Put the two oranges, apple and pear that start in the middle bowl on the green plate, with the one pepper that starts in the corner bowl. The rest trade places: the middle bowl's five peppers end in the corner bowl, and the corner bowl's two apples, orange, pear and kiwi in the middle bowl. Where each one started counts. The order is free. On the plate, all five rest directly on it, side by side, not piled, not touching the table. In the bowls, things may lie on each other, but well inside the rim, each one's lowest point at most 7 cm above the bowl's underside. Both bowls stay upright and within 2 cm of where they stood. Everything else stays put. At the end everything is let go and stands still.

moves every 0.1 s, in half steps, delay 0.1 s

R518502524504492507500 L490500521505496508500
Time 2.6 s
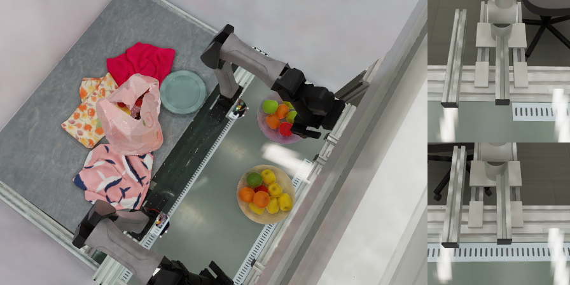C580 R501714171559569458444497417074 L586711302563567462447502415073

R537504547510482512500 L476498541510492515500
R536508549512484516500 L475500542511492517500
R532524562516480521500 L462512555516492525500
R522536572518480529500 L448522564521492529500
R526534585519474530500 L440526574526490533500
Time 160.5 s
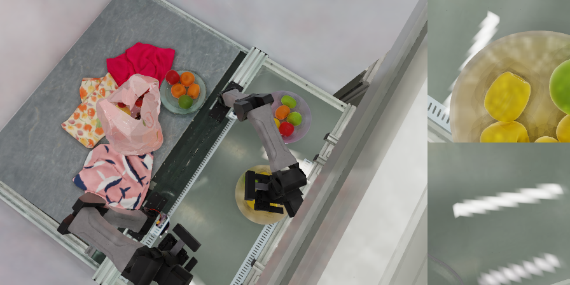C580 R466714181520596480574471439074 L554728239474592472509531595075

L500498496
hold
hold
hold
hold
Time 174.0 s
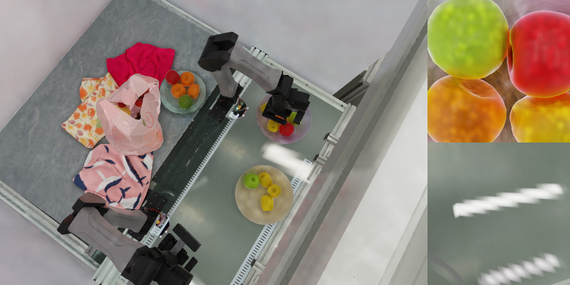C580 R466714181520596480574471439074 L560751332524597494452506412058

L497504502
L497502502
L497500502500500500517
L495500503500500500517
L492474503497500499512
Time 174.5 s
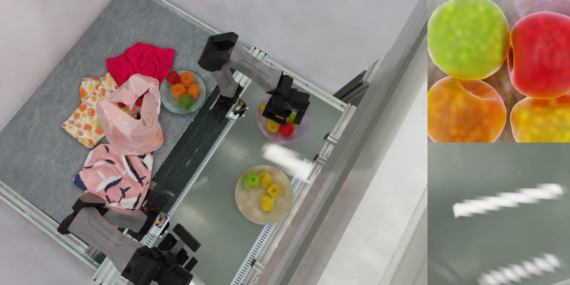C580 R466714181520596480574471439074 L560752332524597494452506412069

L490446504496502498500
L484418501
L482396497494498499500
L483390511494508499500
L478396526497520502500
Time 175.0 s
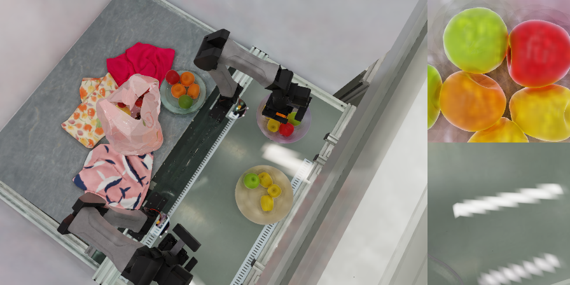C580 R466714181520596480574471439074 L560741333528596492453507412074

L482434540500536512500
L487470544500548519500
L494492539496558517500
L501498535491562513500
L514492529487566501500
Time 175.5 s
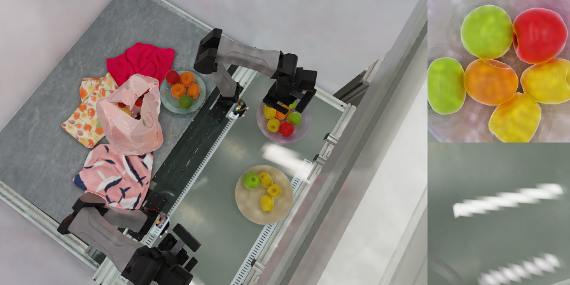C580 R466714181520596480574471439074 L560732341523597488438506422074

L522488527484566494500
L527488523484566489500
L530488521483566485500
L532488520483566480500
L536486520482564476500
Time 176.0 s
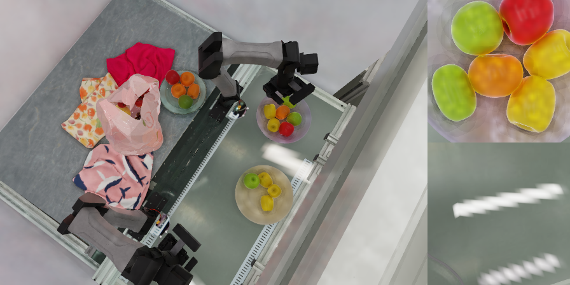C580 R466714181520596480574471439074 L564733349521594474415504448074

L538484519485562472500
L540482518485558469500
L530482507487546475500
L529480505489540476500
L527478504491536478500
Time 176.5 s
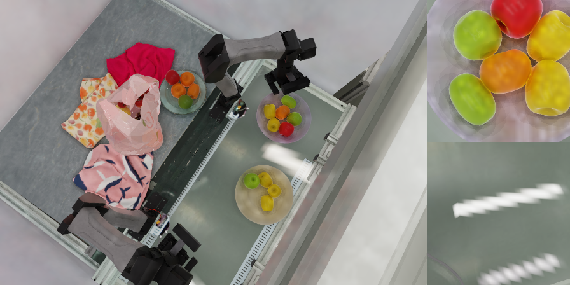C580 R466714181520596480574471439074 L569734355525590463406514470074

L526478507491532478500
L522480505492526479500
L520480502493524481500
L518480503493522481500
L518480505493522481500
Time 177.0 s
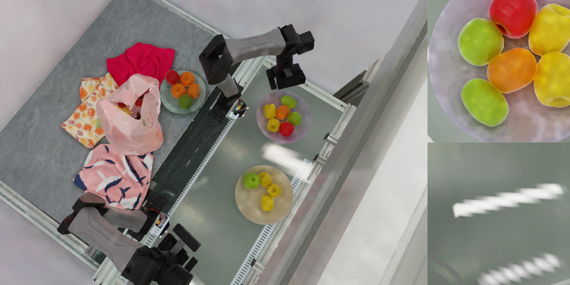C580 R466714181520596480574471439074 L572733357529586458404524484074

L517482504493518485500
L513484499495514489500
L511484498498508489500
L508484497499504491500
L508484497497504492500
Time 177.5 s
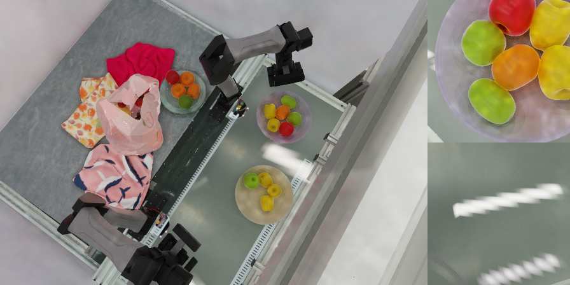C580 R466714181520596480574471439074 L573732358531584456405530491074

L508484497497502492500
L508484497497502492500
L508484497497502492500
L508484497497502492500
L508484497497502492500
L508484497497502492500
L508484497497502492500
L506486498498502494500
L506488498
L506490501
L506490501
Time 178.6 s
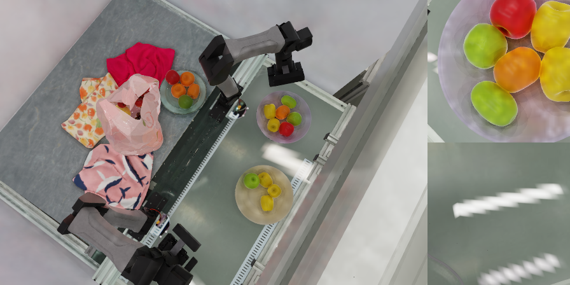C580 R466714181520596480574471439074 L574731358532583454406532492074

L506490501
L504490502
L504490502
L504490502
L504490502
L504490502
L503492501
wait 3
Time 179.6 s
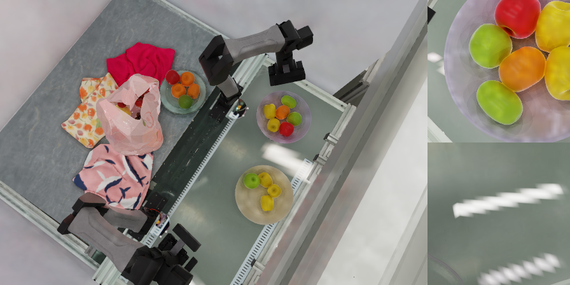C580 R466714181520596480574471439074 L575730358533583455406533492074

hold
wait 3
L516522488492506505500
L535542473485510510500
L538546474485510510500
L536558468486510509500
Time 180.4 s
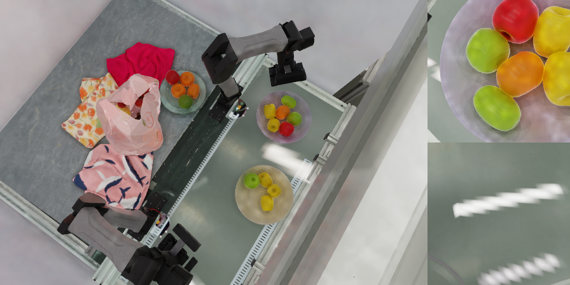C580 R466714181520596480574471439074 L575733356528582450404529492074

L534564464489506505500
L530576457488504508500
L523594457495500510500
L521594466501496509500
L519572478505494504500
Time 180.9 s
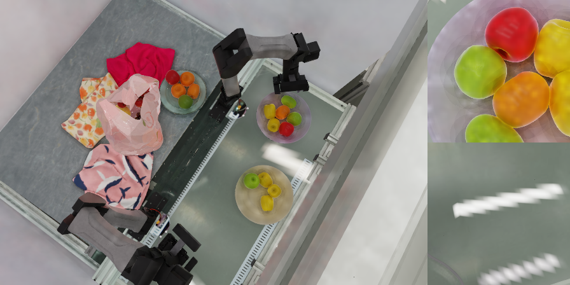C580 R466714181520596480574471439074 L579743349520580443403523497074

L522562486506492501500
L520558490506492498500
L512556490506494501500
L508556490507494503500
L507550493507494503500
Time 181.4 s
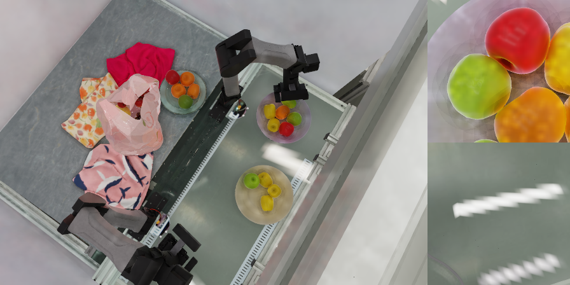C580 R466714181520596480574471439074 L582751344521579443403524496074

L506548494507496503500
L502544499505496504500
L501528502504496502500
L501514502503496501500
L499512503
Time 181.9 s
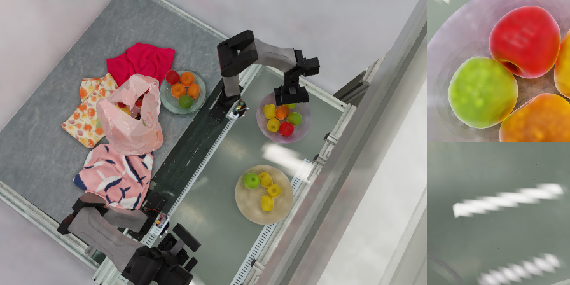C580 R466714181520596480574471439074 L584753342523579443403525496074

L499514503
L499514503
L499514503
L499514503
L499514503
L499514503
L497514502
L494512502
L496508500
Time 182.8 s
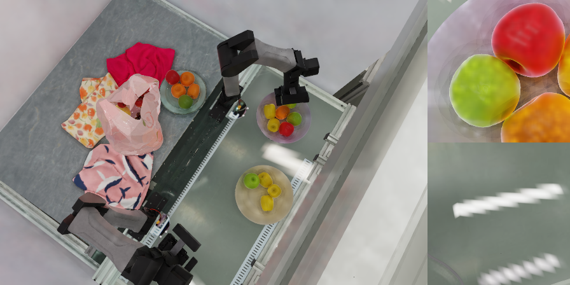C580 R466714181520596480574471439074 L584754343523579444403525495074

L498504501
L498504501
L497504499
L497504499
L497504499
L498504501
L497504502
L498504501
L498504501
L497504499
L497504499503502501494
L497504499503502501494
L497502502500502500488
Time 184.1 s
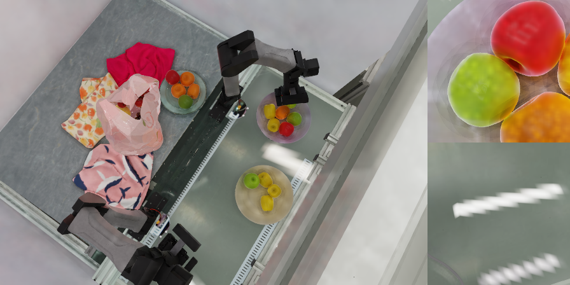C580 R466714181520596480574471439074 L584754342523580445403525495065

L498500504500500500488
L495474510499502498488
L495446518500502496488
L488418526498504494494
L485394533499504491494
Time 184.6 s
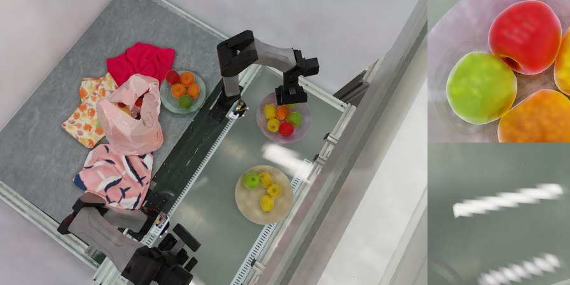C580 R466714181520596480574471439074 L583752344523580445403524495058

L475382513502512496494
L461380487505520504504
L452410450505526516500
L447442424506530525500
L443472418506526532500
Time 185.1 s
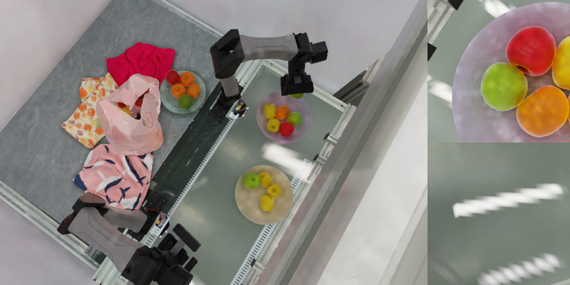C580 R466714181520596480574471439074 L583732344523581446404529503058

L449478423508522531500
L459476429512518526500
L466472427514518522500
L474478455511510517500
L477480456510508515500
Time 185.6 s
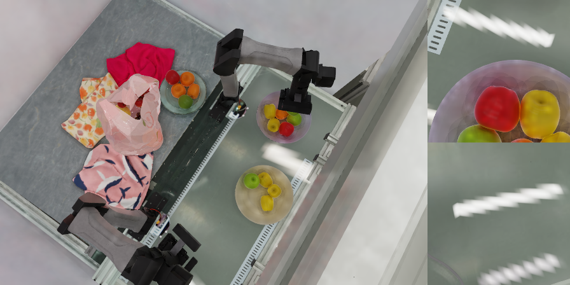C580 R466714181520596480574471439074 L577728325503585448405518524058

L478484450512510516500
L478480431514516515500
L481482448511512510500
L483484454511506510500
L482484450513506509500
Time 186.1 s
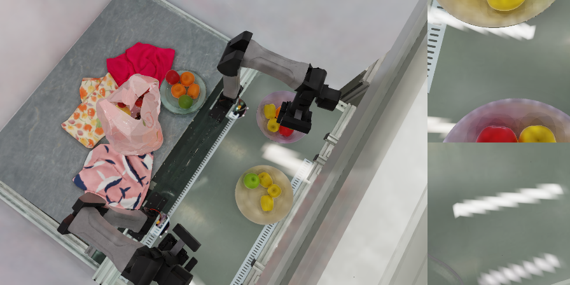C580 R466714181520596480574471439074 L574725312494588452407513535058

L485482431514512508500
L486486448510510508500
L484488453510506508500
L481488451511506507500
L479484433513510506500
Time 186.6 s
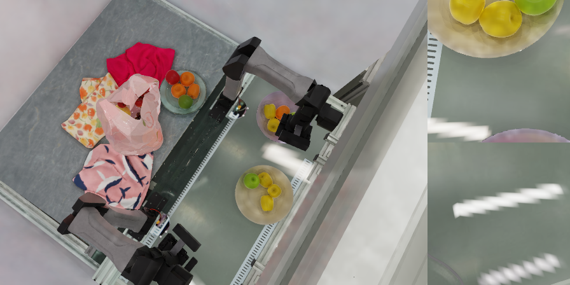C580 R466714181520596480574471439074 L573723299489590457410510543058

L478488447510508505500
L480492454510504505500
L479492452512504504500
L480490435512508504500
L479494449509508504500
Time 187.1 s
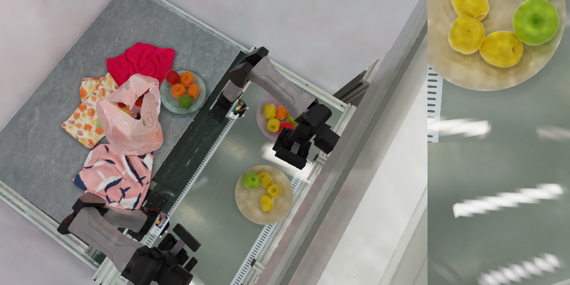C580 R466714181520596480574471439074 L569722285486591461414508551058

L474498455510506505500
L469498455512504504500
L469496437511506502500
L472498452509506504500
L467502459511506502500
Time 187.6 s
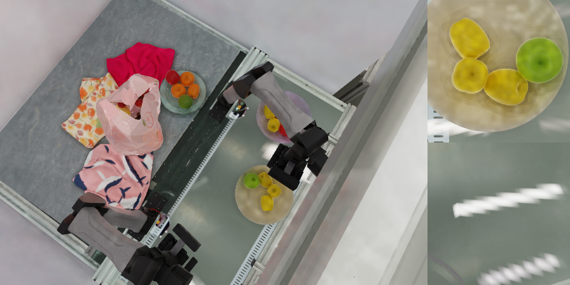C580 R466714181520596480574471439074 L564721270483592464419508558058

L468504464511504502500
L466502458510504501500
L466504462511506502500
L468506473511504502500
L478506483511502502500
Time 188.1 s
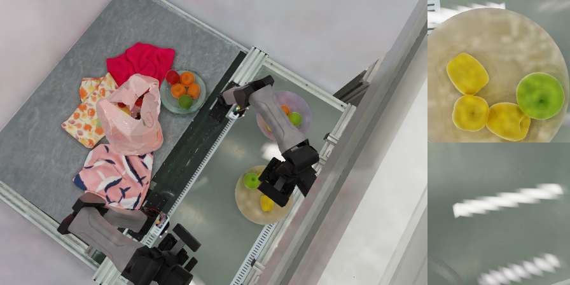C580 R466714181520596480574471439074 L558722259482593467422507562058

L479504490511500502500
L480504491511500502500
L484504494508500502500
L483504496508502502500
L486504497508502502500
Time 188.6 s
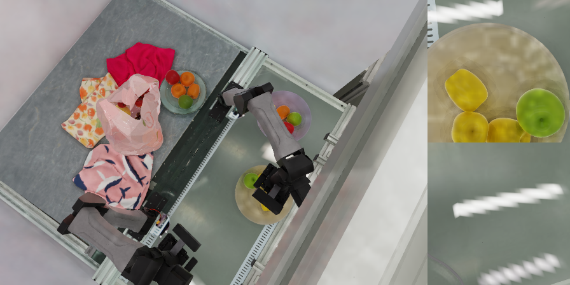C580 R466714181520596480574471439074 L554722255482593468423507563058

L492504498508500502500
L496500500504502502500
L500494504501502502500
L500492504
L499494506
L499494506
L499494506
L500494504
L499494506
L499494506
L499494506
L499494506
L499494506
L499494506
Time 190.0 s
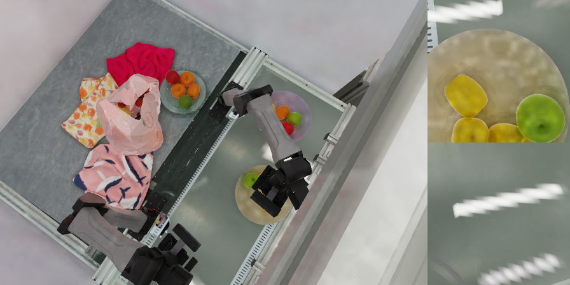C580 R466714181520596480574471439074 L553722253482593469423507564058

L500496504
hold
hold
hold
hold
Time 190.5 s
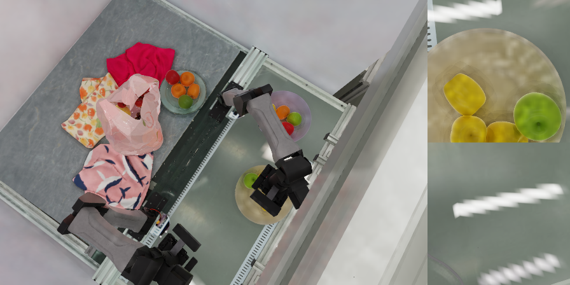C580 R466714181520596480574471439074 L553721254482593469424506564058

hold
L498502497
L498502497
L499504498
L499506498
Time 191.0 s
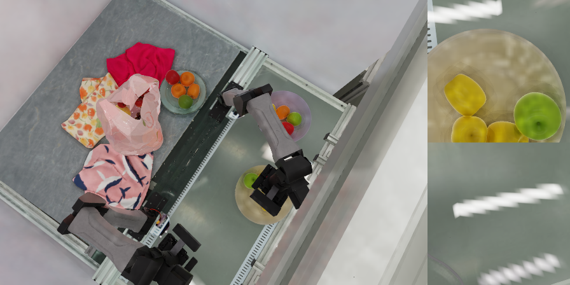C580 R466714181520596480574471439074 L553721254482593469424507565058

L499506498
L497506499
L491522478506508494500
L485540457508516486500
L472556442512524478500
L463564438517528470500
L478546447509522473500
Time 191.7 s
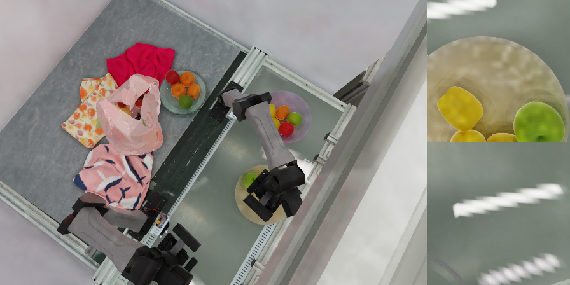C580 R466714181520596480574471439074 L549726249482595476430505571058

L484540449507520470500
L486540448506520468500
L489536450504518469500
L481556460513520473500
L479564471518520477500
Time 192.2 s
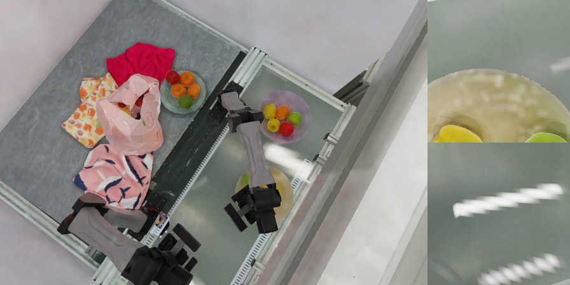C580 R466714181520596480574471439074 L540735241491599486444507582058

L486560478519516478500
L494558490516510485500
L502548499511504491500
L507540500506502494500
L508540497504500495500
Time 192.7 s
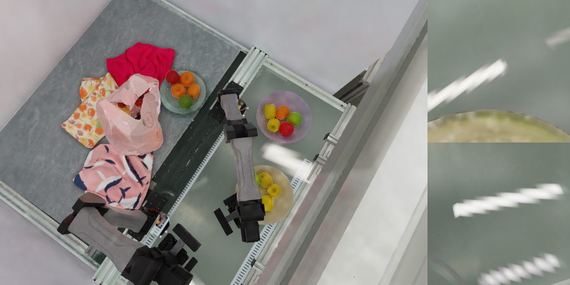C580 R466714181520596480574471439074 L536745238496600496451502587058

L506544494
L507542489
L506542491
L507538489497500495500
L507536489492500495500
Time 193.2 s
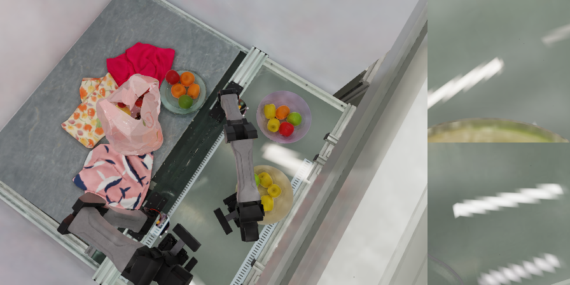C580 R466714181520596480574471439074 L536749238496600497451500587058

L511532491494498494500
L515522493496496493500
L514504489493496493500
L511504491494498494500
L508502490494498494500
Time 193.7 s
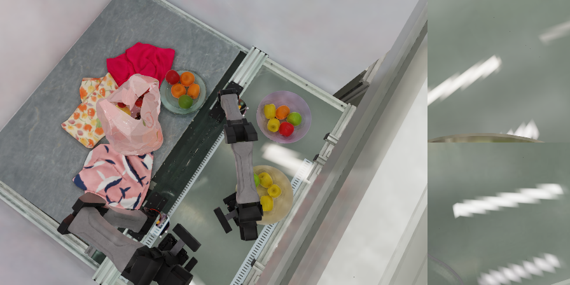C580 R466714181520596480574471439074 L536753239497600499452499587058

L508502490494498494500
L508502490494498494500
L508502490494498494500
L509502492494498494500
L507502493497498495500
L507500496
L505500497
L505500497
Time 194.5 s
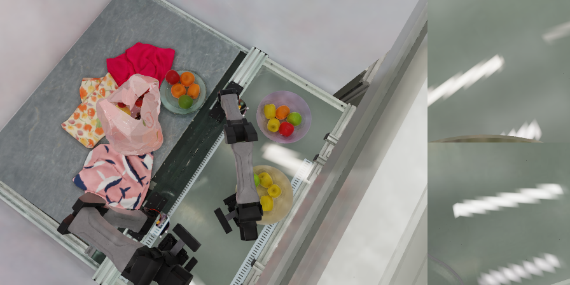C580 R466714181520596480574471439074 L537754238498600498452501587058

L505498497
L505498497
L505500497
L503500498
L503500498
L503500498
L505500497
L505498497498498497517
L505496497498498497517
L506464498494496494512
L510434501491494494500
L508404502489494493500
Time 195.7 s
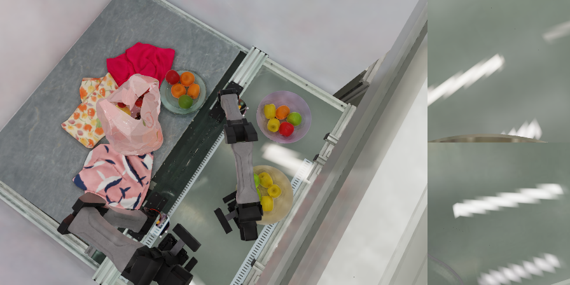C580 R466714181520596480574471439074 L537754238498600498452501587075

L507382507486494492500
L510380512479486492500
L518382517474478493500
L518404521477466501500
L517432523481456507500
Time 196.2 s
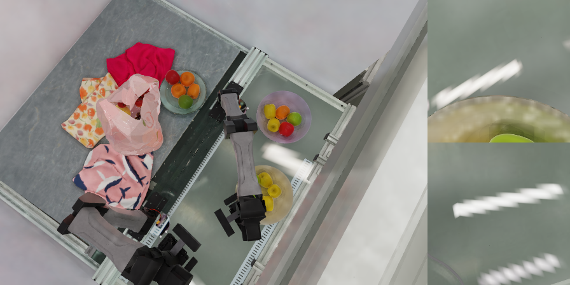C580 R466714181520596480574471439074 L538737235502599485448514584074

L523452518483448511500
L525458513481444512500
L521458510480444510500
L518456505479444511500
L517454504479444511500
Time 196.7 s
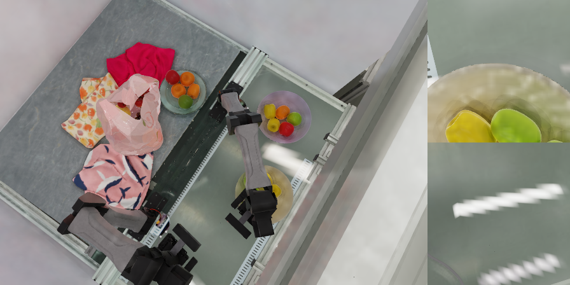C580 R466714181520596480574471439074 L544733239505598481426516565074

L517456504479442511500
L515458502477442512500
L515460502478442514500
L514460500478442514500
L514460500478442514500
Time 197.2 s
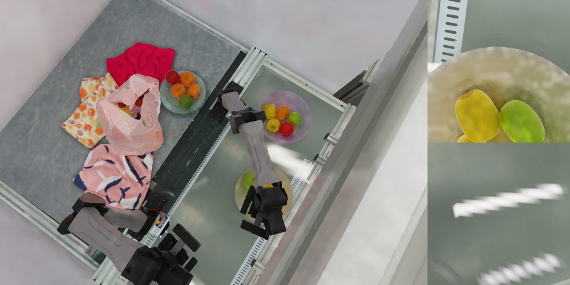C580 R466714181520596480574471439074 L548732241507597478408515537074

L512460497478442514500
L511458495477444512500
L512456492477444512500
L512458492477444512500
L512456492477450512500
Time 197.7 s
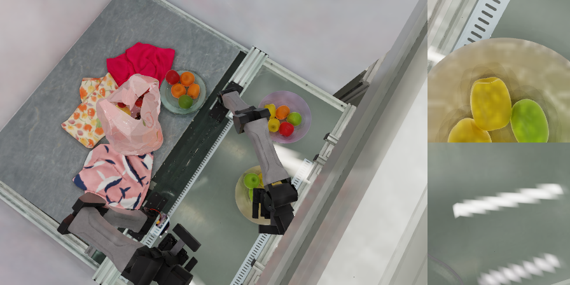C580 R466714181520596480574471439074 L552731243509597477401510504074

L510460494479454511500
L503466493484468508500
L496472493487480506500
L491478494490490504500
L492482498494494502500
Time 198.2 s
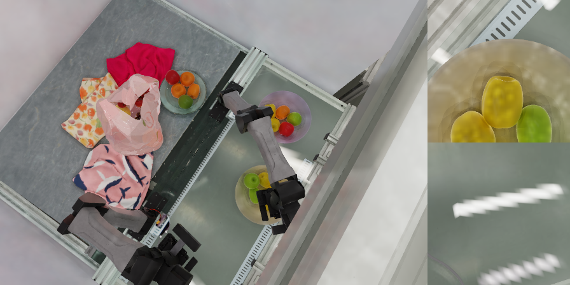C580 R466714181520596480574471439074 L554731244510597476402506484074

L491488501497498502500
L493488500
L494488502
L494488502
L494488502
L494488502
L494488502
L494488502
L494488502
L496488500
L497490502
L497488502
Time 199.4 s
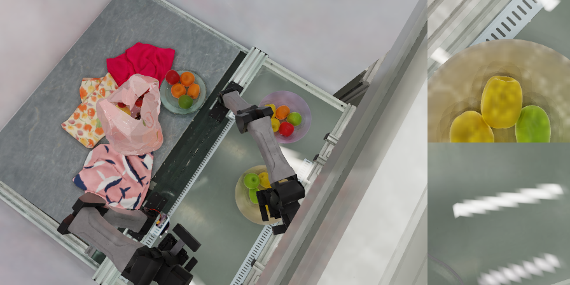C580 R466714181520596480574471439074 L554731244510597476402506482074

L497490502
L496490500
L496490500
L493514485504490495500
L493540471511484491500
L495542470512484490500
L498574471520486490500
L499596484526486493500
L505594490526486493500
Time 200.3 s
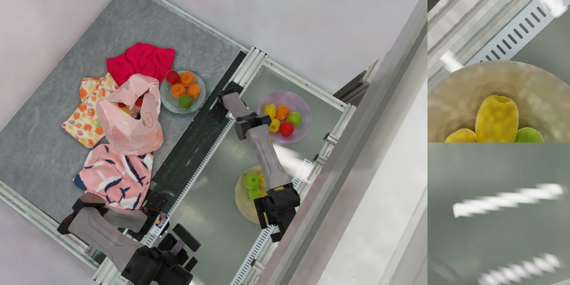C580 R466714181520596480574471439074 L553735237515596477403509476074

L515594486519492497500
L521586484513496499500
L519570485507500500500
L517566489507500500500
L515564493507502500500
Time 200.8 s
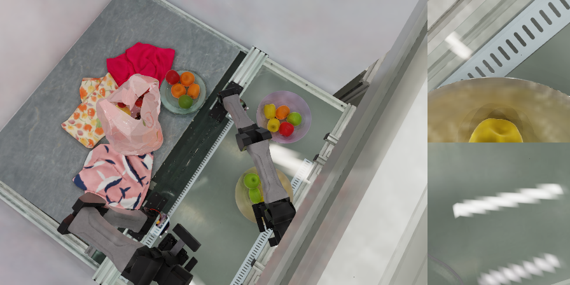C580 R466714181520596480574471439074 L554749235515598486404511474074

L513568499510502501500
L512572504511500502500
L509568506513502501500
L513550501504502500500
L515530493498502497500
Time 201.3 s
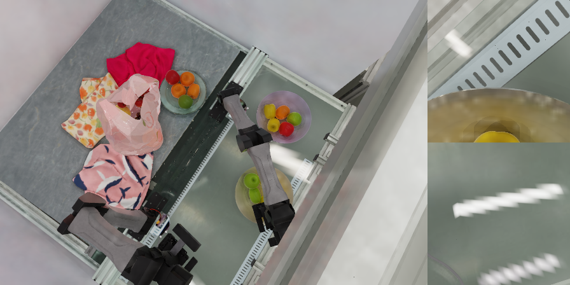C580 R466714181520596480574471439074 L555754234515598487404511474074

L512526497500500496500
L511512495500500496500
L510506496
L509504499
L509504499
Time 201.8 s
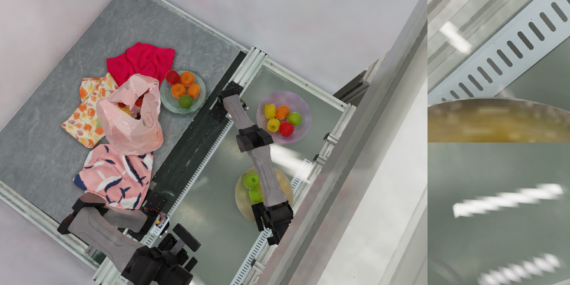C580 R466714181520596480574471439074 L555758235514598489404511474074

L509500499
L510500496
L511500498
L509498499
L509500499
L509498499
L509498499
L509498499
L509498499
L509498499
L509498499
L509498499501500494494
L507498500501500494494
L504496500501500497488
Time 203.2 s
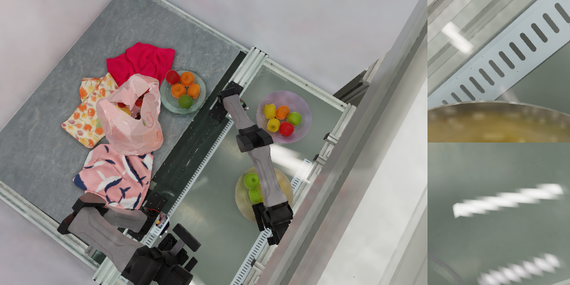C580 R466714181520596480574471439074 L555759235516598489404512474068

L502494499499500498488
L498462501498500497488
L495430503494498494488
L493398507491498494494
L490378514489498493488
